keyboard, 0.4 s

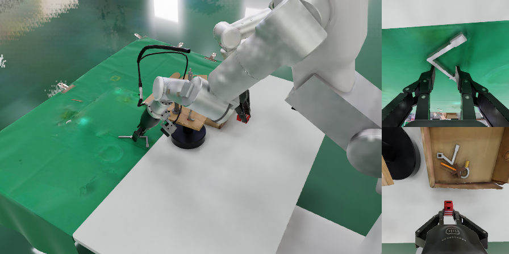R 235 965 1095, 30 94 -17, 52 -1 85, 30. L -220 1017 1036, -42 86 29, -56 0 -83, 35. Camera 1033, 0 68 73, 100 0 0

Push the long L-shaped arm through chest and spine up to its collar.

R> x14 L> w2 x35
